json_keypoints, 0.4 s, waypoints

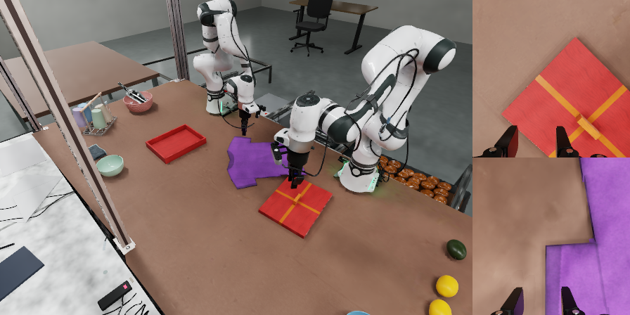R 88 -159 42, 1 0 -100, 81 59 0, 37. L 423 409 245, 1 0 -100, -64 -76 0, 37. Camera 1082 759 972, -54 -54 -64, -71 71 0
{"right": {"points": [87.8, -159.1, 162.2, 65.6, -175.9, 42.1, 111.2, -142.5, 42.3]}, "left": {"points": [422.2, 409.3, 365.2, 404.5, 387.8, 245.1, 441.1, 431.2, 245.3]}}

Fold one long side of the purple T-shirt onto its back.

{"right": {"points": [90.1, -159.6, 146.2, 67.0, -175.3, 26.2, 113.2, -143.6, 26.3]}, "left": {"points": [421.8, 409.2, 365.2, 404.3, 387.7, 245.1, 440.7, 431.0, 245.4]}}
